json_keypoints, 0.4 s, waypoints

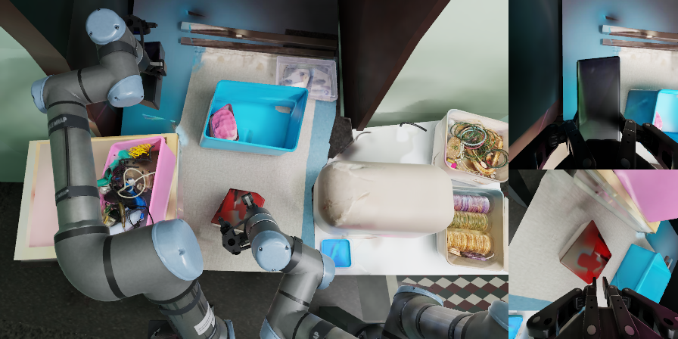R 412 74 170, 42 15 -89, 80 41 44, 16. L 785 382 232, 15 0 -99, -1 -100 0, 68. Camera 273 63 1207, 23 0 -97, 1 -100 0
{"right": {"points": [361.5, 55.9, 276.9, 397.9, 66.4, 161.6, 426.2, 80.9, 177.4]}, "left": {"points": [766.2, 382.6, 350.9, 784.4, 338.6, 232.3, 784.9, 426.4, 232.3]}}

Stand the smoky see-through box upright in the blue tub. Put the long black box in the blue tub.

{"right": {"points": [284.6, 10.5, 241.6, 328.6, 40.7, 132.7, 358.7, 41.3, 150.7]}, "left": {"points": [766.7, 378.3, 350.9, 785.2, 354.6, 232.3, 784.7, 402.1, 232.2]}}
